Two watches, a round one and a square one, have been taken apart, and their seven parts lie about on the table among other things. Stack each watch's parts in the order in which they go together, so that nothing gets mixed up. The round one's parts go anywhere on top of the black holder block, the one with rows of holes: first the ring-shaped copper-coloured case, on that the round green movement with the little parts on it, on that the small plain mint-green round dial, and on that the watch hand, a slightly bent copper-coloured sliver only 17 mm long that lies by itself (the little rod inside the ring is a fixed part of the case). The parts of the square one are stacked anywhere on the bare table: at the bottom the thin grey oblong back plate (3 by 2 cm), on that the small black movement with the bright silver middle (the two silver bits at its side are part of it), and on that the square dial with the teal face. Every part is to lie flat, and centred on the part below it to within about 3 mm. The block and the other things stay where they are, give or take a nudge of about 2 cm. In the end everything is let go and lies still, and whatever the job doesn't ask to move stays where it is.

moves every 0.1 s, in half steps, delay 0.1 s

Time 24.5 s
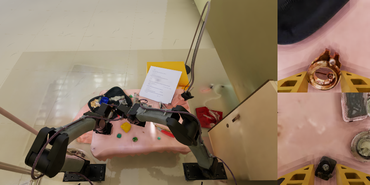C555 R499722352516591539595498468028 L447723334500598518599502486034

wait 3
R500490498
R499482494
R495464489
R494446483498500500500
R498418474493500504500 L500490498
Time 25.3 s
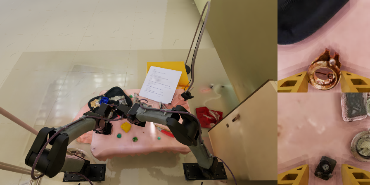C555 R499722352516591538594497467035 L447723334500598518599502486034

R501394469489500505500 L500482498
R507376461485500508500 L499472496
R507390468490500509500 L500474500
R533400464488500509500 L512466499502496500500
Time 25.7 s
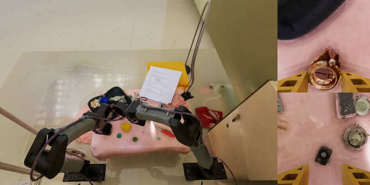C555 R498714350516592535594496467035 L447723333500599517599502486034

R558416460485498508500 L525458500502492500500
R580420457483498506500 L534450498504490499500
R566434464484498504500 L530452507505490497500
R572450475485498506500 L540458503506486499500
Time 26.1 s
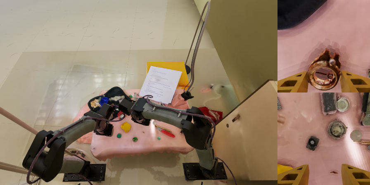C555 R504705345513594531594498467035 L450720331500599515599502487034

R580470475482498504500 L551462496506484499500
R598478471481496505500 L568462492506484501500
R592470479484496510500 L569466496506482501500
R586470480485494514500 L567472499505478503500
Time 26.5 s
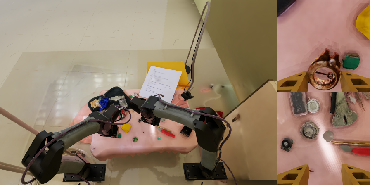C555 R518704342515596523594494465035 L458716328502599515599500489034

R580472483485494516500 L567482497503476503500
R574480485486492518500 L572488493503476505500
R568484484486492518500 L578488492505476505500
R550484486488490517500 L569488496505476505500
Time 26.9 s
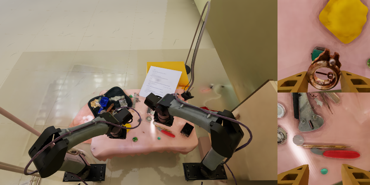C555 R534703340513598514593493464035 L470715324501599515600500494034

R536484487488490517500 L571488498507476503500
R528486489488490519500 L573490495505476505500
R524486488488492517500 L567492497505478505500
R520482489488492517500 L572494493505478505500
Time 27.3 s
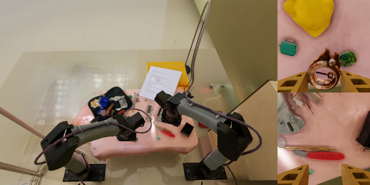C555 R542705339510599506593493465035 L483714321500599515600500501034

R514478489486492518500 L572494491505478505500
R511478485487494515500 L566494493505480505500
R507478484491494512500 L565496495505480505500
R502476481492494510500 L560500494506478507500
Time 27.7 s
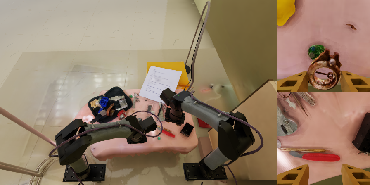C555 R545705339505600501594496466035 L494714318500599514600499508034

R502476481494494508500 L543500500506482507500
R504476481496496507500 L537504500506482507500
R504476483496498507500 L531506501506480507500
R503478485497498505500 L531510503506480507500
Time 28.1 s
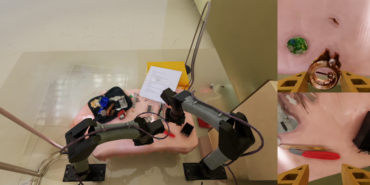C555 R545705339503600500595497467035 L502715317499599514599499515034

R502486489 L530514503506480507500
R501492496 L516516507506478507500
R498496500 L509514510508478506500
R497496505 L504514509508484506500
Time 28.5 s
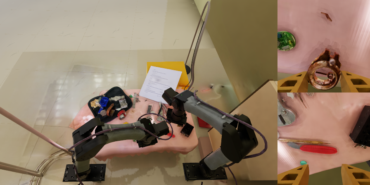C555 R545703336502600498595497468035 L505718316497599513597500524034

R497496507 L507514511507490504500
R497496507 L507516511507494504500
R497496507 L507518511507498504500
R497498505 L507520513507498504500
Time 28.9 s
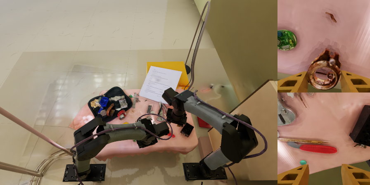C555 R545703336502600498595498468035 L505719316495599513596501529034

R499498504 L505522511507498504500
L503522512507498504500
L501522512507498504500
L498522511506498507500
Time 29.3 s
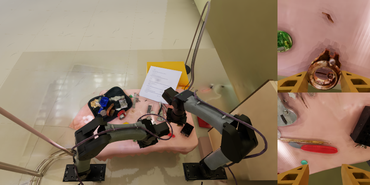C555 R545702337501600498595498468035 L506720316496599514596499529034

L498522511506498507500
L498520511506498507500
L498516511506498507500
L496514511506498507500
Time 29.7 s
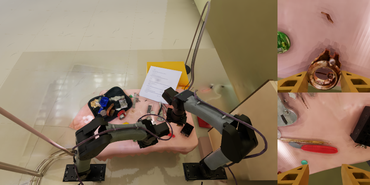C555 R545702337501600498595498468035 L506721316496599514596500529034

L496516511506498507500
L498512509505498505500
L502504508
L503498505
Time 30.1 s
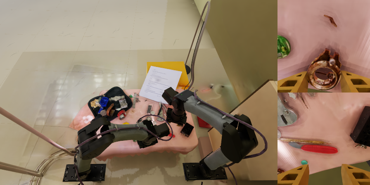C555 R545702337501600498595498468035 L505723317493599515596502529034

L505496503
L504498501
L504498501
L504498499
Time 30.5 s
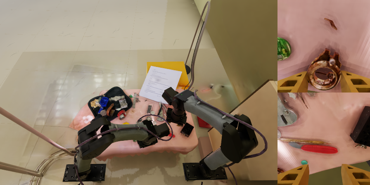C555 R545702337501600498595498468035 L505723318493598516595502530034

L504498499
L504498499
L504498499
L504498499
L504498499
L504498499500502498522
L504498499500502500522
L502498500500502500513
hold
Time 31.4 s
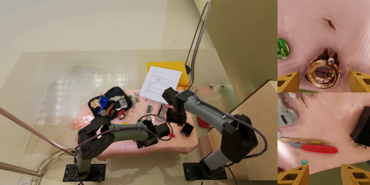C555 R545702337501600498595498468035 L506723318494598516595501530055

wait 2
L497492497
L497484497
L499468494
L496454493
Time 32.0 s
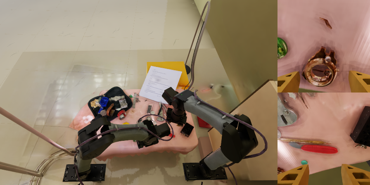C555 R545702337501600498595498468035 L507722318494598517596501529055

L489430490497506503500
L480410486495510503500
L476408487494512501500
L452408489494514499500
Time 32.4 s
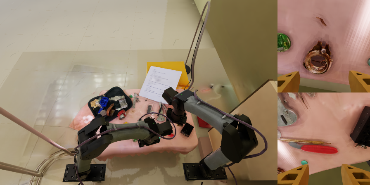C555 R545702337502600498595498468035 L508716317493598516596502527055

L430416490494516499500
L409422490490518502500
L420448490491514504500
R496492499 L410472492489514505500
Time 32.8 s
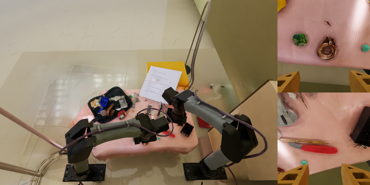C555 R545702337502600498595498468035 L503704317497598518598499520055

R493484497500498502500 L402492492487516505500
R491476496 L388496495487518505500
R474476477498492499506 L391488501490520500500
R458478461495486497506 L397488498489522498500
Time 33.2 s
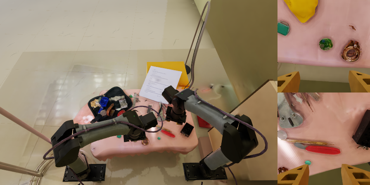C555 R544700339500600501595501468036 L488702318495599515599503514055

R444484445493482496500 L396492496489522496500
R464492453490488494500 L426496493489518498500
R462500451490492492506 L428498490489520498500
R455506447488492493506 L424500491489522498500
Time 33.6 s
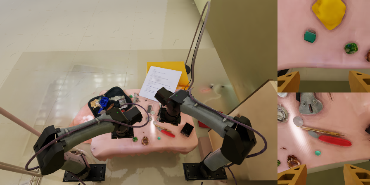C555 R535696336498600504597503477041 L475701321495599513600504506055

R434508437488486491500 L402502492489520498500
R430518436488486491506 L398498493491522496500
R432524438487488489506 L401498490489526496500
R436528439489488488500 L403502488487528497500
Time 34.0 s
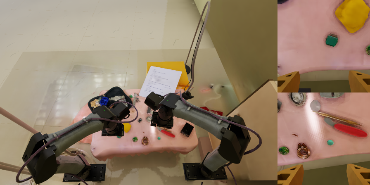C555 R523695329497600504599504486049 L461701323496599512600504500055

R437540443489488490505 L410506484487530497500
R440554446491486490505 L417508480487532497500
R446560453491488490500 L431506479488530494500
R451566466494486493506 L444504480488532494500
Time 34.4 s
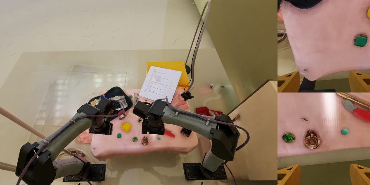C555 R514699322500600501600500495055 L447701325495599509599506491055

R460564477497486497506 L456504479488530494500
R471560482498486499500 L466504477488528493500
R482560484497482497500 L472502476490528492500
R493562481494480493500 L478502476490526492500
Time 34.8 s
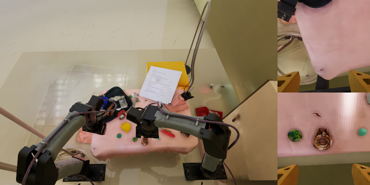C555 R507704320498600502600502501060 L439702326495600506598506480055

R499562480494478491500 L484502475490522492500
R503554479494482491500 L490502476490518492500
R505552478494480491500 L497502478492512492500
R505552478494476491500 L501502479494506491500
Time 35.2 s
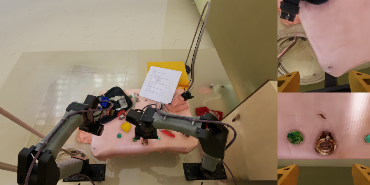C555 R506708320498600502600502507060 L436702325495600504595506470055

R507552478494476491500 L503502479494502493500
R507552478493472489500 L504502481494500493500
R507550478493470489500 L503502479494500493500
R507546478493474489500 L502502481496500493500
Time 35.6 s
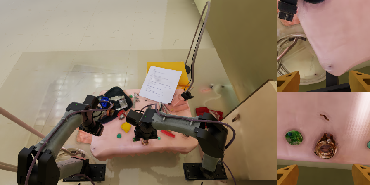C555 R506711320497600502599502516060 L436702325495600503595505468055

R509542477493482489500 L501502485497498495500
R511538477493488489500 L502500489
R511536477493490489500 L501498496
R511536477493492489500
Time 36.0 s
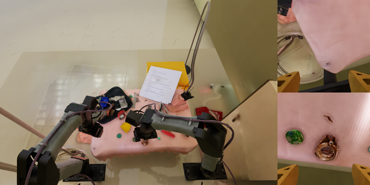C555 R505711320497600502597502522060 L436702323498600501595502468055

R511536477493492489500
R512530481494494491500
R508518490495498495500
R501506496
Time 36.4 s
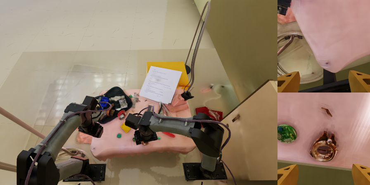C555 R506715318502600500597498526060 L436702323498600501595502468055

hold
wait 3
R498504499
R498510500
R497516505
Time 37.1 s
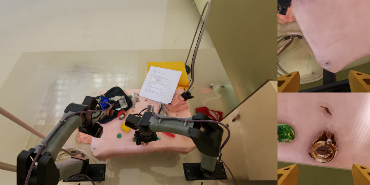C555 R507716317502600500597498526060 L436702323498600501595502468055

R497520507
R499522506
R499522506
R501516506
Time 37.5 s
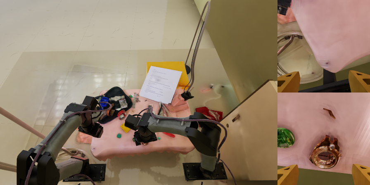C555 R506719318502600499597498526060 L436702323498600501595502468055

R499514506
R501514506
R501514506
R503514505
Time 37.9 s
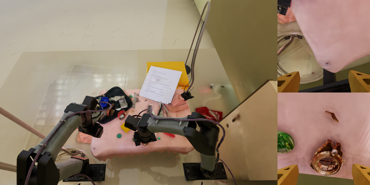C555 R505721318502600499596498526060 L436702323498600501595502468055

R503512503
R503510503
R503508503
R503506503
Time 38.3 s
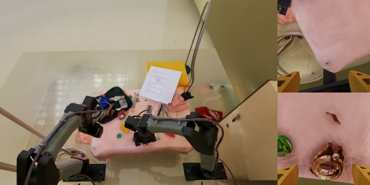C555 R505723318502600499596498526061 L436702323498600501595502468055

R505506503
R505504503
R507504503500500500495
R505502503500500500495
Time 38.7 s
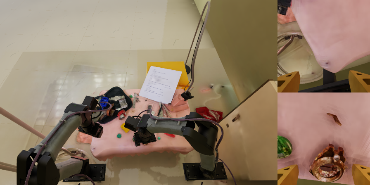C555 R505723318502600499596499527060 L436702323498600501595502468055

R503502503500502500490
R501498504500502500490
R501498504500502500490
R500498502500500500490
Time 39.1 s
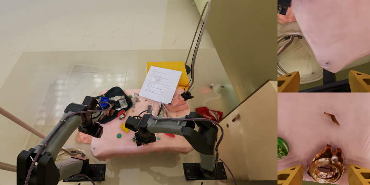C555 R506724318502600499596498527047 L436702323498600501595502468055

R499498502500500500490
R498498500500500500490
R498498500500500500490
R498498500500500500490
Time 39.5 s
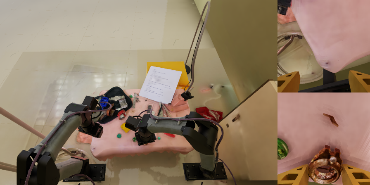C555 R506724318502600499596498526034 L436702323498600501595502468055

R498498500500500500495
R498498500500500500495
R498498500500500500495
R498498500500500500505
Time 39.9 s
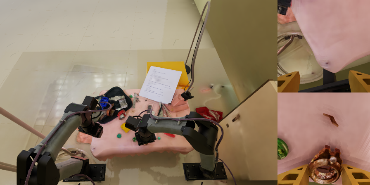C555 R506724318502600499596498526034 L436702323498600501595502468055

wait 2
R500474500
R502448500
R524410505
R546380506
R576386509
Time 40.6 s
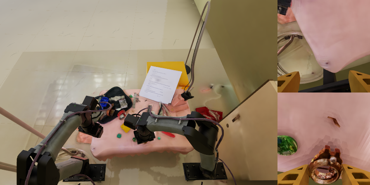C555 R505719320502600499597499526034 L436702323498600501595502468055

R591404512
R603436509
R585468496496496493500
R589488494496494493500
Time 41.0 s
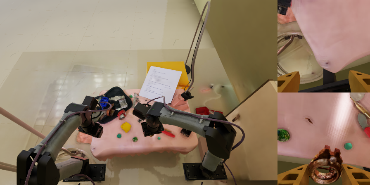C555 R515705325499600501597501524034 L436702323498600501595502468055

R590494497497494495500
R603494502499494496500
R577488505
R574490501500492500500
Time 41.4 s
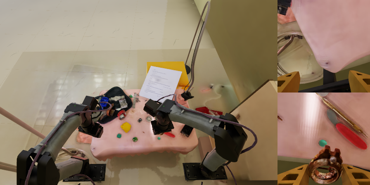C555 R528705327501600499597499523034 L436702323498600501595502468055

R579496504500492500500
R596500506500494498500
R575496503
R570498502502492501500
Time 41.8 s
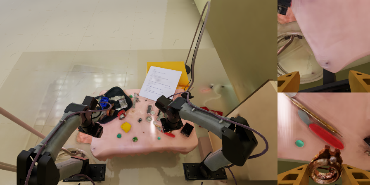C555 R540705329502600498598499522034 L436702323498600501595502468055

R577502503502490500500
R590504508502492500500
R565500505504492501500
R556502503504490501500
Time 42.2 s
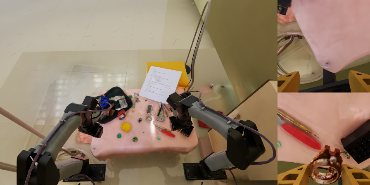C555 R552706332502600497598499522034 L436702323498600501595502468055

R552504502504490501500
R555508506504492501500
R540504505506492501500
R528504504509492502500
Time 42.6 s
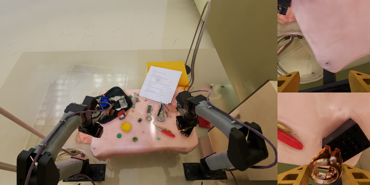C555 R560707333502600495597499523034 L436702323498600501595502468055

R524504505509492502500
R528506506509494502500
R522504505509496502500
R515506505509496502500
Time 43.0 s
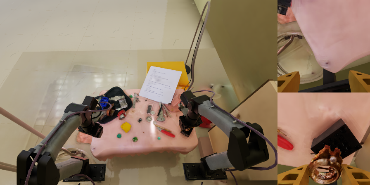C555 R565708334502600495597500524034 L436702323498600501595502468055

R513508503509496502500
R513510503509496502500
R509512502508496500500
R505512503508498500500
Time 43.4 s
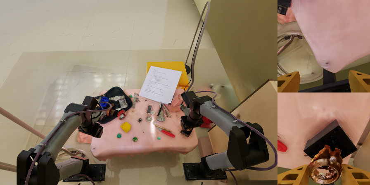C555 R567710334501600495597500525034 L436702323498600501595502468055

R502508501508498500500
R502506501506498501500
R502504500506498501500
R502502500506498501500
